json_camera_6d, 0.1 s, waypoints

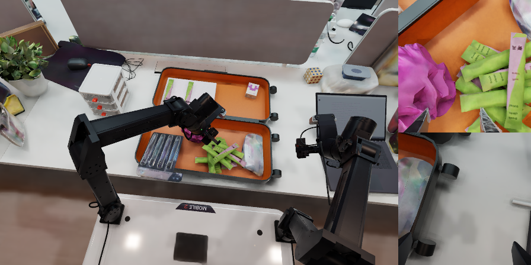R 375 43 749, -6 -5 100, 100 -5 6, 88. L 26 0 827, 30 20 93, 69 63 -36, 38. Camera 842, 2 -52 -85
{"right": {"position": [0.375, 0.043, 0.749], "rotation": [-0.047, -0.997, -0.054, 0.997, -0.050, 0.055], "gripper": 0.088}, "left": {"position": [0.026, 0.000, 0.827], "rotation": [0.660, -0.749, -0.051, 0.687, 0.630, -0.363], "gripper": 0.038}}

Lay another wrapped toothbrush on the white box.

{"right": {"position": [0.374, 0.043, 0.751], "rotation": [-0.042, -0.997, -0.057, 0.997, -0.045, 0.055], "gripper": 0.088}, "left": {"position": [0.054, 0.045, 0.792], "rotation": [0.721, -0.688, -0.081, 0.607, 0.684, -0.406], "gripper": 0.044}}
